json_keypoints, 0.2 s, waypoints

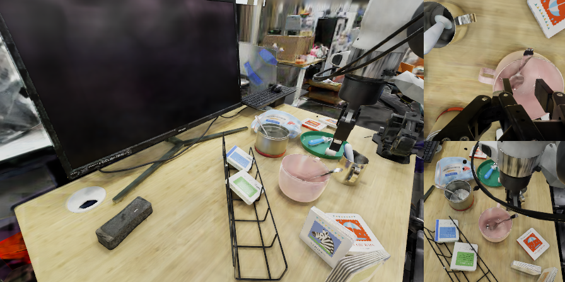R 431 -17 173, 1 1 -100, -13 99 1, 34. Camera 372 522 439, 57 -63 -53, -73 -68 3
{"arm": {"points": [429.9, -18.2, 293.3, 434.4, -43.6, 173.1, 427.5, 9.6, 173.5]}}

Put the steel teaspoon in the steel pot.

{"arm": {"points": [420.1, -13.8, 289.6, 424.4, -39.7, 169.5, 417.2, 13.2, 169.7]}}
